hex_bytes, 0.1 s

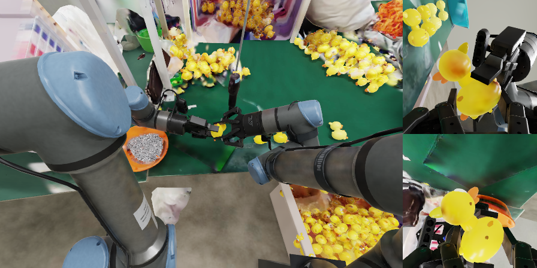R 18 610 364, -84 51 15, -1 27 -96, 49. L 15 611 361, 97 5 -24, 2 -99 -12, 49. Camera 760, -5 86 50, 100 6 0

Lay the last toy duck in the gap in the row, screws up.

800800800800800800E5A800800800800800800E5A
